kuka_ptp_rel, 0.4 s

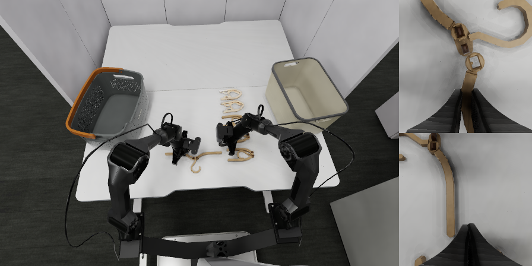R joints 20 113 -65 36 43 -90, 325 -87 59, 1 45 -89, 100 -7 -2, 0. L joints -31 113 -66 -10 44 84, 298 93 38, 0 -14 -99, -94 34 -4, 10. Camera -117 46 993, 48 -3 -88, -6 -100 0

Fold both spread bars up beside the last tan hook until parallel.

L: PTP_REL {A1 1.06, A2 -2.54, A3 -2.33, A4 0.67, A5 4.86, A6 0.04}
L: GRIP(0.0)
